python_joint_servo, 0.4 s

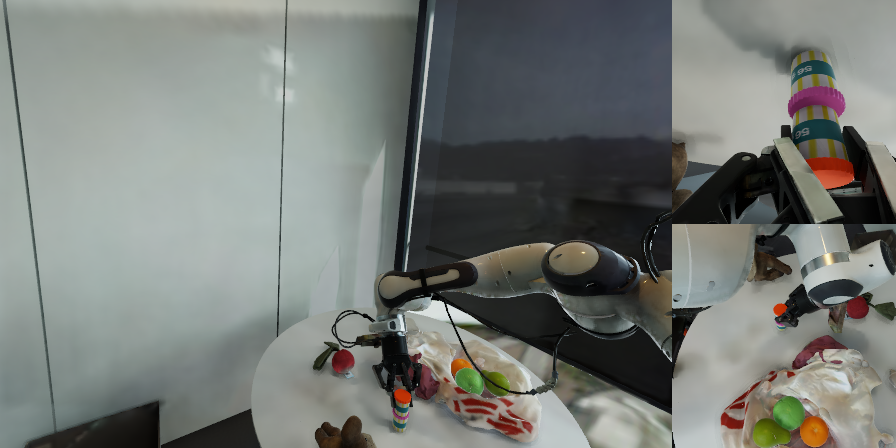R joints -27 61 49 -81 -25 90 -143, 541 123 77, -59 10 -80, -20 -98 3, 42. Camera 2 529 639, 94 -32 -14, -32 -95 7
arm.servo_j([-0.474, 1.057, 0.859, -1.419, -0.440, 1.566, -2.495])
arm.gripper.move(0.042)

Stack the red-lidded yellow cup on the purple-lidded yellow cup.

arm.servo_j([-0.497, 1.051, 0.873, -1.432, -0.432, 1.577, -2.528])
arm.gripper.move(0.002)
